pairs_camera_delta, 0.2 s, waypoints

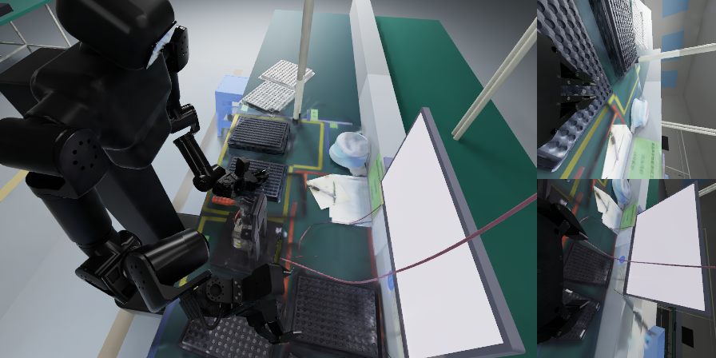R 62 267 555, 81 28 51, 11 79 -61, 107. L -16 -19 1145, 73 -28 62, 64 60 -48, 18. Camera 913, 1 -63 -78

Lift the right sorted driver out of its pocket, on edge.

L: position x=+1 y=-1 z=+1 rotation rx=+0.6 ry=-0.1 rz=-0.1 grip=+1
